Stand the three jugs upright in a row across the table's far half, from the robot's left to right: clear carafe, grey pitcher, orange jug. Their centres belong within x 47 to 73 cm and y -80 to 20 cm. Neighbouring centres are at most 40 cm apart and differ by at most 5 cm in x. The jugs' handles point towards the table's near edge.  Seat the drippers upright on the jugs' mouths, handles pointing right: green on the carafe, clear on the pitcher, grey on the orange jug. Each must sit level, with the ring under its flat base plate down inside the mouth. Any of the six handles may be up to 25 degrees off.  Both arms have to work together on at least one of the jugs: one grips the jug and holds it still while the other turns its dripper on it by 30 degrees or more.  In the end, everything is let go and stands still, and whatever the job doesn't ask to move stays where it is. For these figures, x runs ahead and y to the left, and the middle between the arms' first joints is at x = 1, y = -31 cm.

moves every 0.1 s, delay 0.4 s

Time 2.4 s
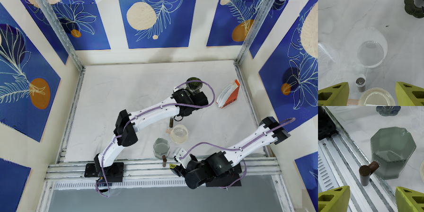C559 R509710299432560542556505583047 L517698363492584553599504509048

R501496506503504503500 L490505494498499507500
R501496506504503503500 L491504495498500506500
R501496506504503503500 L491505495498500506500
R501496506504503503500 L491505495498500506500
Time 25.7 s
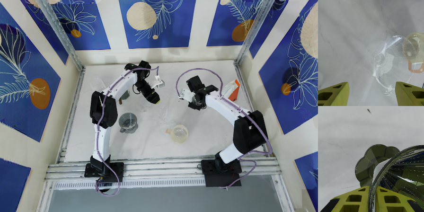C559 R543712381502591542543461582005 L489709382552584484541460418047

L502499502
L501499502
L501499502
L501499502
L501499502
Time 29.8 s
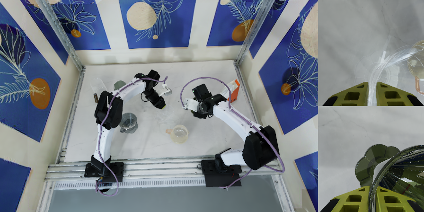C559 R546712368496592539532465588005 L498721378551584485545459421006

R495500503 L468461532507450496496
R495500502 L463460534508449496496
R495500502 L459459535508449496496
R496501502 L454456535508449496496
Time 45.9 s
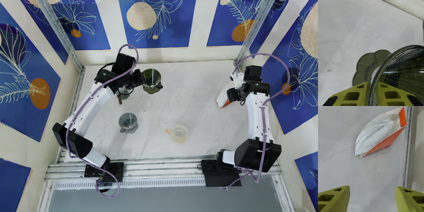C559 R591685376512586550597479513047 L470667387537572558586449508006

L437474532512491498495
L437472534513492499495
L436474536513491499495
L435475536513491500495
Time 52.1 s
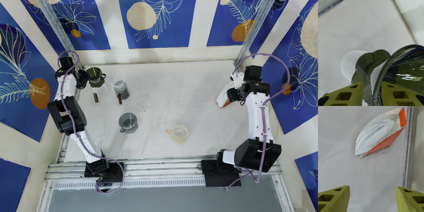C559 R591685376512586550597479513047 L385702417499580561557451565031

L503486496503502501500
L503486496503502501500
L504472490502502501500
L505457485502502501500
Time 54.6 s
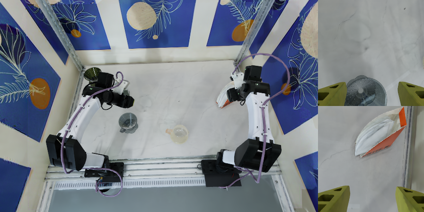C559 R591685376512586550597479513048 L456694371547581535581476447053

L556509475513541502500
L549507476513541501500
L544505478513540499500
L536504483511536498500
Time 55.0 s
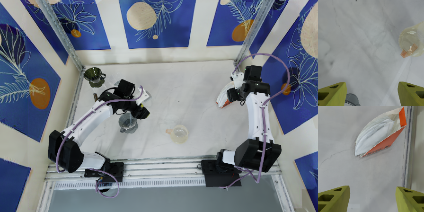C559 R591685376512586550597479513048 L478698359555581521551486415053

L530505483509533498500
L522505487507526498500
L516505489505521497500
L510499493503514497500
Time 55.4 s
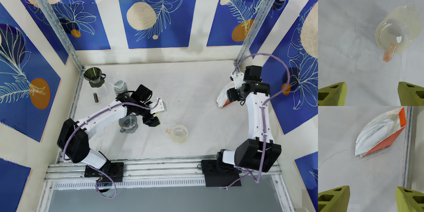C559 R591685376512586550597479513048 L492704353557582507520495402053

L506495495502510497500
L504493495501507497500
L503492495500505497500
L503492495500505497500
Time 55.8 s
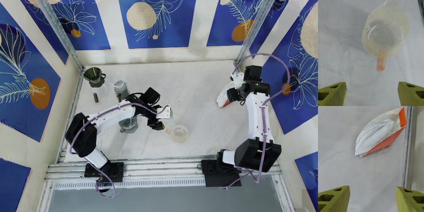C559 R591685376512586550597479513048 L499710349556583497493501400053

L502492495499504498500
L502492494499504498500
L502493494499504498500
L502493494499504498500
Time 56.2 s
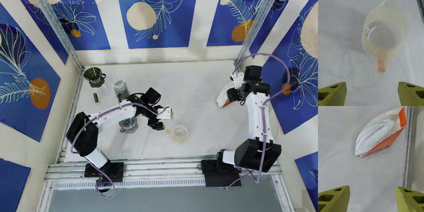C559 R591685376512586550597479513048 L500710349556582496489503401053

L502493494499504498500
L501493494499504498500
L501493494499504498500
L501493495499503499500
L500494496499503499500
L500494496499503499500
L500494496
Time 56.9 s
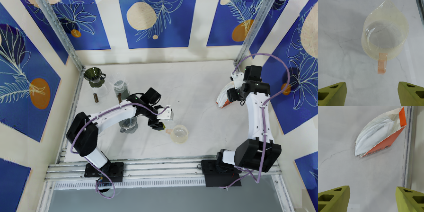C559 R591685376512586550597479513048 L500710349557582496488504401053

L500494496
L500494496
L500494496
L498497496
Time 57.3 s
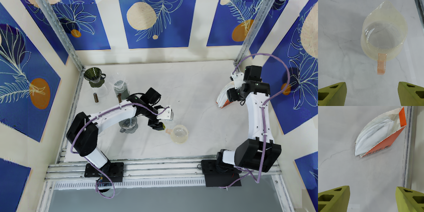C559 R591685376512586550597479513048 L501710349557582496487504401053

L497499497
L497500497
L497500498
L497500498
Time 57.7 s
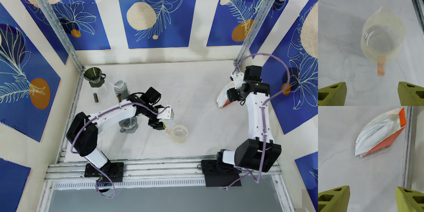C559 R591685376512586550597479513048 L501709349558581495486504401053

L497499498
L498514492496502502500
L499529487494504504500
L501538487494505504500
L502543489495504504500
L502537494498502502500
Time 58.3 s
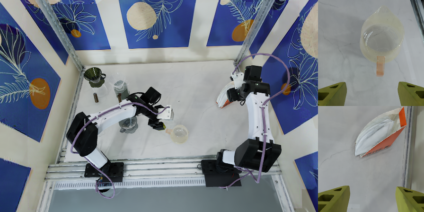C559 R591685376512586550597479513048 L501709348558581494485504401053

L503529498500500500500
L503525500501499500500
L503525501500498501500
L502526501500497502500
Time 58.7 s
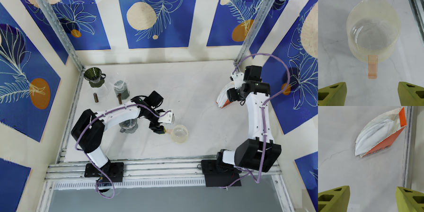C559 R591685376512586550597479513048 L502718345555583487481498402053

L501527501500497502500
L499526500500497503500
L498525501501496503500
L497520501501496503460
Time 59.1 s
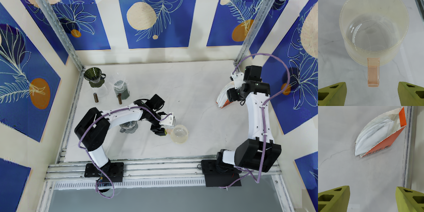C559 R591685376512586550597479513048 L503723345555582487480499402053

L496516501500496503460
L496512502500496503466
L495511502500496503486
L494511501500496503488
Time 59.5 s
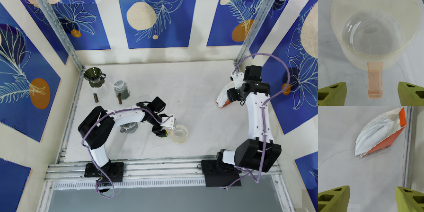C559 R591685376512586550597479513048 L505729345555582487479499402044

L494511501500496503488
L494511501499496503488
L495491502501496502490
L496471504502495501490
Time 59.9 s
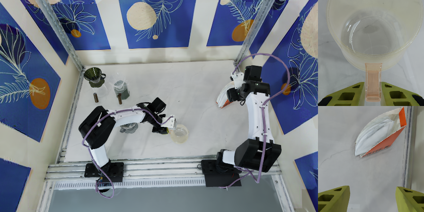C559 R591685376512586550597479513048 L505729345556582488479500402013

L495462507502489501490
L494454511502484500490
L492459519503475498490
L489470526503468498490
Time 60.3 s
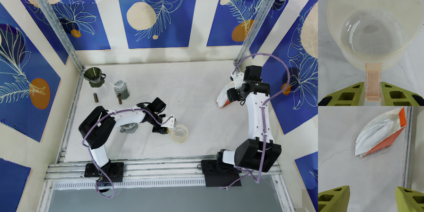C559 R591685376512586550597479513048 L505729345556582488479500402013

L487478546502460498490
L487483563502455498490
L485481580503452497490
L486476592505450496490
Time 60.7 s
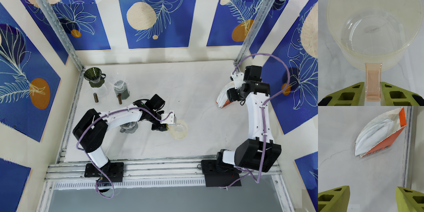C559 R591685376512586550597479513048 L504720348555583496492500400013

L486477593505450497490
L482483588504451499490
L481487579504451499490
L480490572504450500490
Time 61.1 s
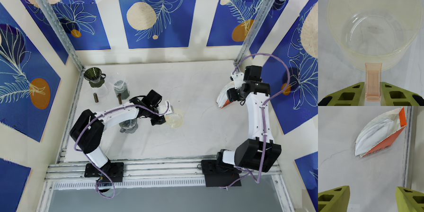C559 R591685376512586550597479513048 L499717361551585515530499404013

L485493559505451500490
L490494550505452500490
L491494543507452499490
L492494539508452499490
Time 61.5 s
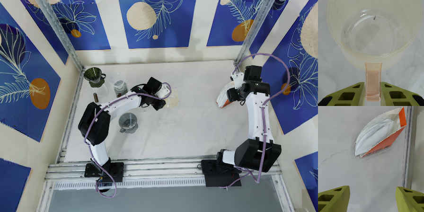C559 R591685376512586550597479513048 L497714382542584534563500422013

L493496533508456499490
L492497530508459498490
L489500526508466499490
L487503523509472499490
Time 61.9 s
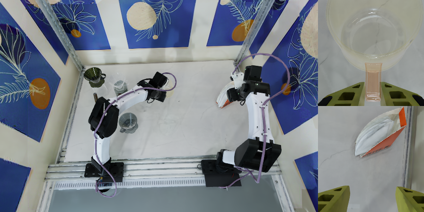C559 R591685376512586550597479513048 L495715397522585549591501458013

L488500518508480500490
L490495514508485501490
L492490513508489501490
L493488513509491501490
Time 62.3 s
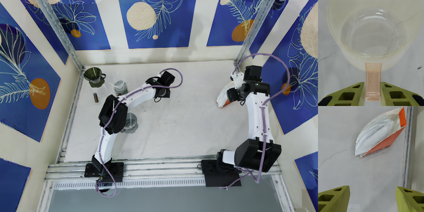C559 R591685376512586550597479513048 L497717403507584554599499488013

L493488513509492502490
L493489512508493502490
L493489512508493502490
L493489512508493502490
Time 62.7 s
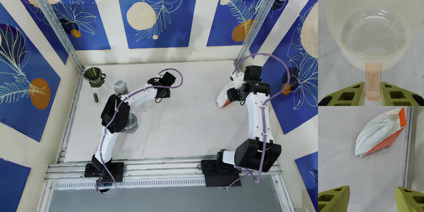C559 R591685376512586550597479513048 L496720404503584554600498496013

L493489512508493502490
L493489512508493502490
L493489512508493502490
L493489512508493502490
L494490511508494502490
L495492510507495502490
L497494508505497501490
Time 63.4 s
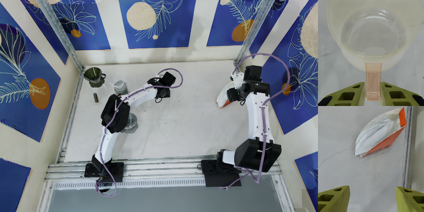C559 R591685376512586550597479513048 L496720404503584555600498497013

L499495507504498500490
L499495506504498500490
L499495506504498500490
L499495506504498500490
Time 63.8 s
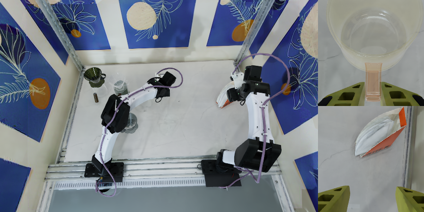C559 R591685376512586550597479513048 L495718405499582557600500501013

L499495506504498500490
L499495506504498500490
L500496505503499500490
L500496505503499500490
L500496505503499500490
L501496505
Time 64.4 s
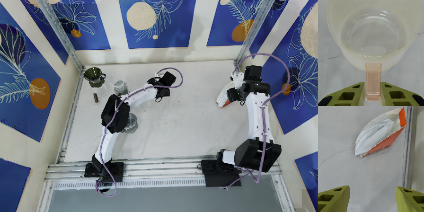C559 R591685376512586550597479513048 L494718406499581558600500502013

L500507502
L501517500501498501490
L500522499
L498526498
L495526498
L494524499
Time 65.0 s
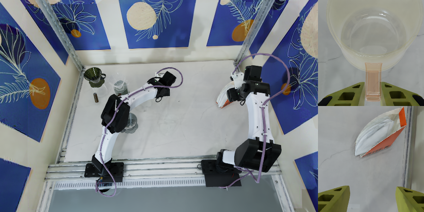C559 R591685376512586550597479513048 L495718406499580559600500503013

L495522500
L496522501
L496523501
L495523501
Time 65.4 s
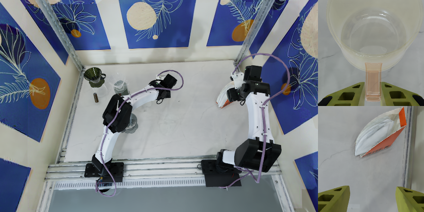C559 R591685376512586550597479513048 L495723406498581559600500503013

L494521500
L495517500
L495513500501499502540
L495510500501499502540
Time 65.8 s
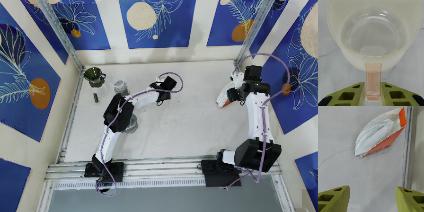C559 R591685376512586550597479513048 L496727406498581559600500503013

L494511498500500502530
L493513495498500503500
L492515493497500503500
L491515492497500504500
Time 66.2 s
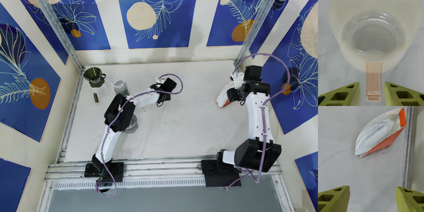C559 R591685376512586550597479513048 L496729407499580560600499504037

L491516492496500504500
L491516492496500504500
L492493490497500502500
L494470489499500501500
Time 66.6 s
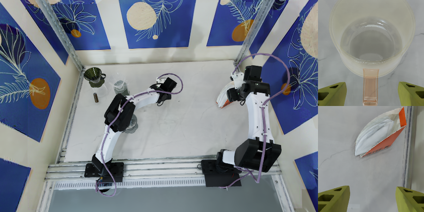C559 R591685376512586550597479513048 L497728408499578562600498504053

L493455484
L493440482499501500500
L484443483499507498500
L474457484497513497500
L462477479495523496500
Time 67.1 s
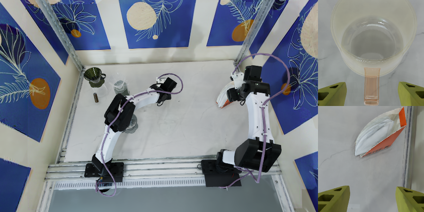C559 R591685376512586550597479513048 L496728407499579562600498504053

L455490478495529496500
L447492473497536493500
L449484468500541490500
L450482459501544488500
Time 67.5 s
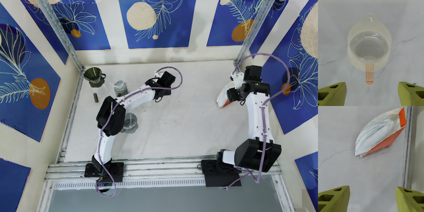C559 R591685376512586550597479513048 L494710404506577564600494498053

L452482454501545487500
L459487452500544489495
L464491450499543490495
L471498452497541491500
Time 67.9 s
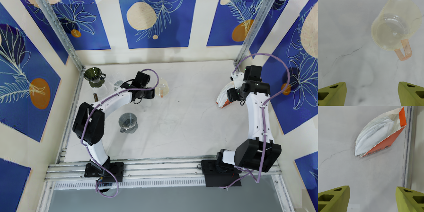C559 R591685376512586550597479513048 L472709397523580555596489476053

L475502454494538491500
L479501454493536492500
L483498458492535491500
L487502457489534492500
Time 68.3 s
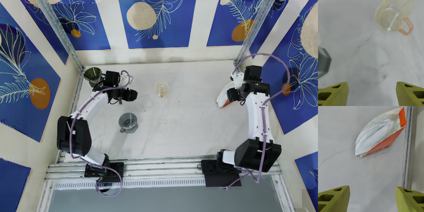C559 R591685376512586550597479513048 L452703391544576547584484448049

L489506456486533492500
L494509455482531493500
L497510456480529493500
L502510458481524492500
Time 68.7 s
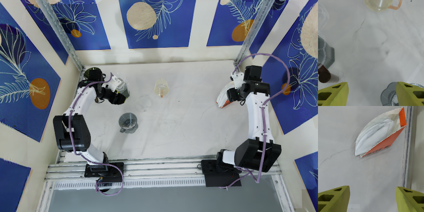C559 R591685376512586550597479513048 L440703385555577531566482427049

L503510461482520492500
L504504465485513493500
L504499471488507493500
L505495474490503493500
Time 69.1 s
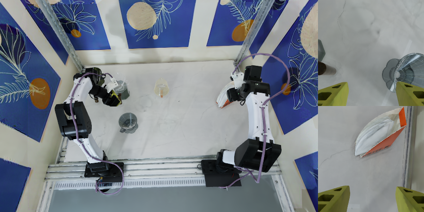C559 R591685376512586550597479513048 L435707382559581507545475414049

L505494477490502493500
L505495478490501493500
L505495479490500493500
L505495480490500493500
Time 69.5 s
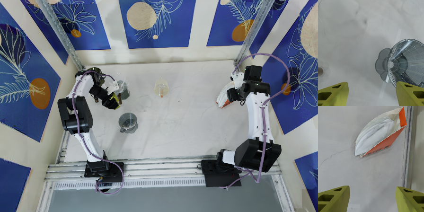C559 R591685376512586550597479513048 L435710378559581495534470411049

L505495480490500493500
L505495480490500493500
L505496480490500493500
L505496480490500493500
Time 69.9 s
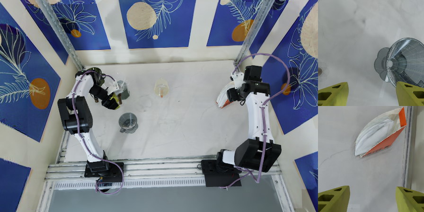C559 R591685376512586550597479513048 L435710378559581494533470411049

L505496481491500493500
L506496482491499493500
L506496483491499493500
L506496483491499493500
L506497483491499493500
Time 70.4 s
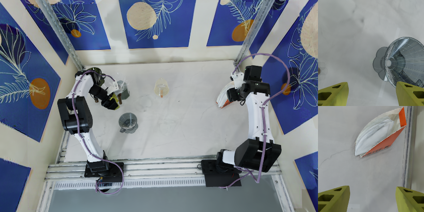C559 R591685376512586550597479513048 L435709377559581493532469411049

L506496483491499493500
L506497483491499493500
L506496483491499493500
L506496483491499493500
L506496483491499493500
L506496483491499493500
L506497483491499493500
L506497485492499494500
L506498487493499495500
L505499489494500496500
L505499489494500496500
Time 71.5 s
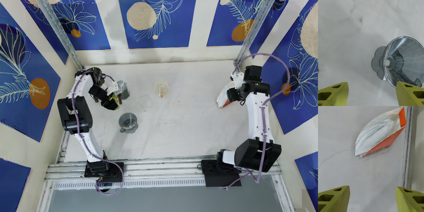C559 R591685376512586550597479513048 L435709376559580492532468411049

L505499489495500496500
L505499490495499496500
L505499490495499496500
L511503484493495496500
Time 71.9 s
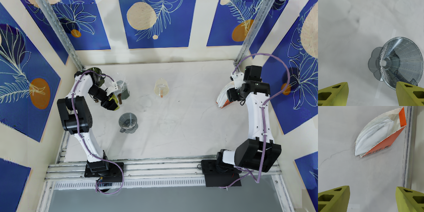C559 R591685376512586550597479513048 L435709375561579491532465412049

L518507479492492497500
L517511479492488499500
L513506487497485502500
L515506495501487503500
L517511498502489502500
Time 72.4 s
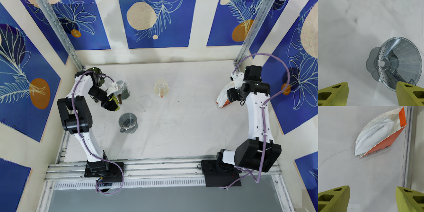C559 R591685376512586550597479513048 L436711373562578488532462413049

L519514500501492500500
L518515501501494499500
L517512502501496498500
L517511501501497497500
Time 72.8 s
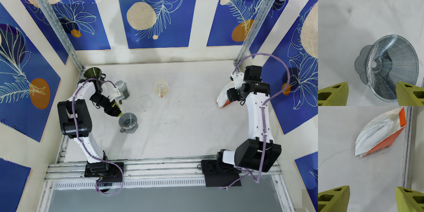C559 R591685376512586550597479513048 L439716368561578490542457420049

L517513500500498497500
L517516498498498497500
R490500501505499501500 L517515497498498497500
R480499503510499501500 L516515497498498496500
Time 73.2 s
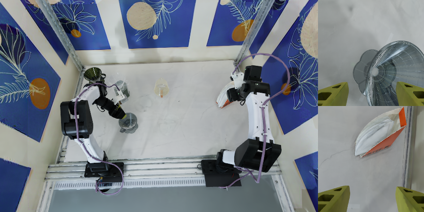C559 R591685376512586550597479513048 L442722367560579492546457422049

R466507506516499503500 L513510497498498496460
R459512510520501504500 L510506498498498497460
R455517515524504506500 L506501500500498498471
R453518522527506507500 L502499502501499499491
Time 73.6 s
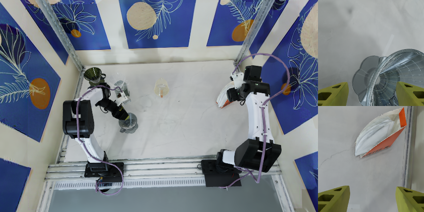C559 R591685376512586550597479513048 L445725368561579493546457422049

R449519524528507509500 L498498504503499501494
R447516526529509509500 L496497506504499502494
R445515525528510509500 L503481502503499500494
R444514524527511510500 L509465498502500498494
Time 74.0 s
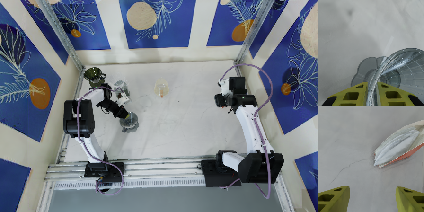C559 R577691375506580560597480516048 L447727368562578493547456423007

R443515522526512510500 L509445501501495498494
R443513518526512510500 L508430503500490497494
R438504519528512513500 L509425507499484498494
R435496521529512515500 L510428508496479498494
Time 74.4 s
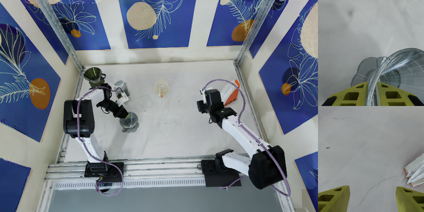C559 R553705378499566575597483516048 L447726368562578494547457423007

R437497521528512516500 L516443519494476499494
R438497522528512516500 L521455530494473500494
R443494525528511516500 L529461540494471500494
R448495525527510515500 L533463547495470500494
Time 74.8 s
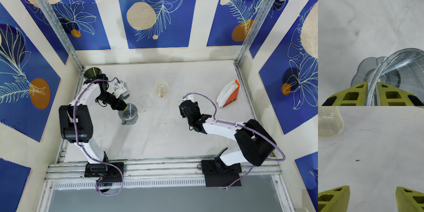C559 R530717381496554584598484514048 L447709374562579504554461425007

R461496523523509514500 L539467557496468499494
R469497521521508512500 L543469564498466499494
R481498516516507509500 L546475568499463499494
R488501512513506507500 L547479571501462499494
